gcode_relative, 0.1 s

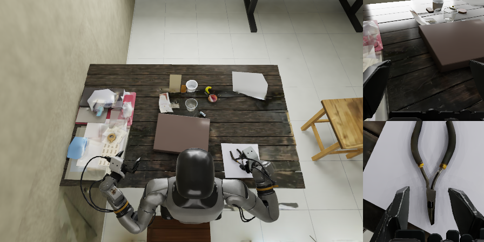R 170 -257 52, 35 22 -91, 48 -88 -3, 42. L 163 281 152, 89 -36 -28, -36 -93 4, 82. Camera -144 48 1091, 46 1 -89, 3 -100 1

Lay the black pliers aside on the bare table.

T1 G91 G1 X-0.1 Y0.3 Z-0.3 A0.0 B0.0 C0.0 S41.8
